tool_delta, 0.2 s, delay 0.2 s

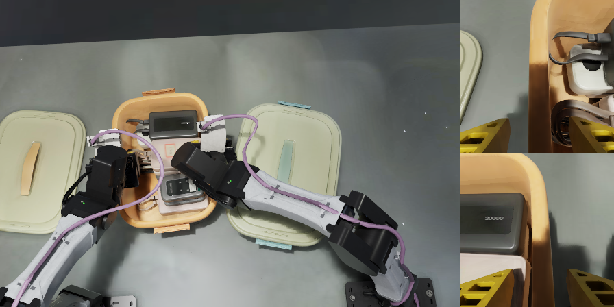R -50 1003 366, -15 67 73, 99 8 13, 41. L -258 1008 333, -9 70 71, 99 -1 13, 43. Camera 1118, 0 95 32, 100 0 0

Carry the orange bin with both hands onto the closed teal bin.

R504498499501501501459 L513502495499504499457
